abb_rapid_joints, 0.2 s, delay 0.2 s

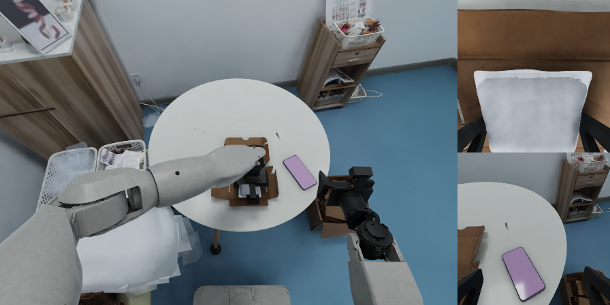R joints 30 -3 -4 125 -4 -26 0, 450 -256 234, 93 -3 -36, -3 -100 0, 89. L joints 50 22 -90 -75 -46 -27 64, 511 -19 21, 0 0 -100, -1 100 0, 80. Torso joints -135. Base. Camera 165 60 834, 52 0 -85, -1 -100 0
T_ROB_R: MoveAbsJ [30.2,-2.7,-3.6,125.5,-4.0,-26.3,-0.5], vmax, fine, tool0;
T_ROB_R: g_MoveTo 89.0;
T_ROB_L: MoveAbsJ [50.5,21.7,-90.0,-75.2,-45.9,-26.7,64.5], vmax, fine, tool0;
T_ROB_L: g_MoveTo 80.4;
Set_torso [-135.0];
Set_base [0.0,0.0,0.0];

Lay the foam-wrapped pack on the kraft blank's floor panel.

T_ROB_L: MoveAbsJ [50.5,21.5,-90.1,-74.7,-46.1,-27.0,64.4], vmax, fine, tool0;
T_ROB_L: g_MoveTo 44.7;
